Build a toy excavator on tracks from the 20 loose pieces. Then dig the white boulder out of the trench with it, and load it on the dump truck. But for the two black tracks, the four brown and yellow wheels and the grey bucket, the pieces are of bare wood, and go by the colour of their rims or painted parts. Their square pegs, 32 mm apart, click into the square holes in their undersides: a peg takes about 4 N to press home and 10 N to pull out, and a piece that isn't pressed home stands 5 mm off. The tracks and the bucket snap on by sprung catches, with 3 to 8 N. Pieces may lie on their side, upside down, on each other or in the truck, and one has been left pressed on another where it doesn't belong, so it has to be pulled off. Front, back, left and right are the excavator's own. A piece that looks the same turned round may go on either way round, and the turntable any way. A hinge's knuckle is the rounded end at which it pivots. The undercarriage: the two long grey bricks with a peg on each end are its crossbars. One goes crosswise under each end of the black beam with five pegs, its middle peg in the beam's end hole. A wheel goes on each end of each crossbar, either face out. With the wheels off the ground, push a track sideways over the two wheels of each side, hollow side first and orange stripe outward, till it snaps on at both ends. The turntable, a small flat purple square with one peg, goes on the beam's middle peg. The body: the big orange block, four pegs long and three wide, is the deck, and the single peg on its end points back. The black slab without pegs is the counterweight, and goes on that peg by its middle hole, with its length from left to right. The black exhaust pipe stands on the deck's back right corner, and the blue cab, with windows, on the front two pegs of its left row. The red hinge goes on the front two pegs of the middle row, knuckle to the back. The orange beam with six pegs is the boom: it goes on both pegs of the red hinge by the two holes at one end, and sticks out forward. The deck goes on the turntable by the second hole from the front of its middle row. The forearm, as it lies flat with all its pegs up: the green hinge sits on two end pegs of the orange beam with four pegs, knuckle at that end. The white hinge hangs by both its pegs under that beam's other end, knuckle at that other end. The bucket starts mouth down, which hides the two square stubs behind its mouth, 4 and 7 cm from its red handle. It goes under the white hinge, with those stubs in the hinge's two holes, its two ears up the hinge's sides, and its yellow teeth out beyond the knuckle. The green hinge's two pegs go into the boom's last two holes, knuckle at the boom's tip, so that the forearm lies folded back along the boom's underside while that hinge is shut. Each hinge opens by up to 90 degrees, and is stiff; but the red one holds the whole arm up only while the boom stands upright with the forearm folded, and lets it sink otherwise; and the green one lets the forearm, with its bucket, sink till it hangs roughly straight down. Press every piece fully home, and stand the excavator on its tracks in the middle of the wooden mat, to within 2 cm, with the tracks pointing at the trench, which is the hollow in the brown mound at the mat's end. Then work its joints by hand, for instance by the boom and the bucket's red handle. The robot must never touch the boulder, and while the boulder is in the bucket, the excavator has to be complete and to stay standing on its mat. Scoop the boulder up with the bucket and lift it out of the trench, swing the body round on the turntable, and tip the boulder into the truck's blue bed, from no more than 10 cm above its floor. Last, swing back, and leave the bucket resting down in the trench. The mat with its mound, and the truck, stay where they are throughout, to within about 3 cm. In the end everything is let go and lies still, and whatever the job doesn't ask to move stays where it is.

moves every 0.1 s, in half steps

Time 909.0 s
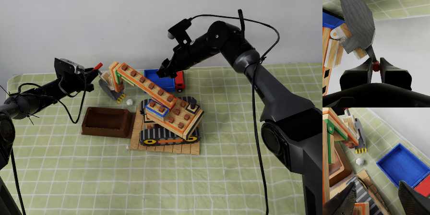C557 R496641374438574525558522578054 L437652386557534575418513556012

R512538516
R510528513496498502500
R510522511
R509518509
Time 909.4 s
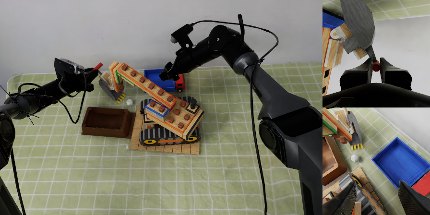C557 R498646375438575523558525578054 L437652386557534575418513556012

R508516507498500501500
R505518506
R506518508496500502500
R508518507
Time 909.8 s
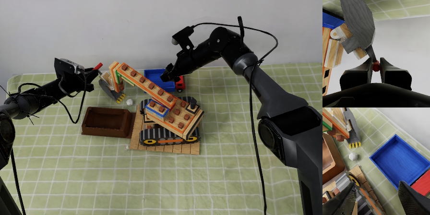C557 R499649376438575522558526577054 L437652386557534575418513556012

R508514507
R504508505
R504506503
R501504502
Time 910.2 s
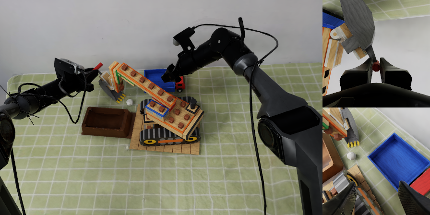C557 R499649377437575521558526577054 L437652386557534575418513556012

R501504502
R503504501
R504504503
R504504503
R503504501
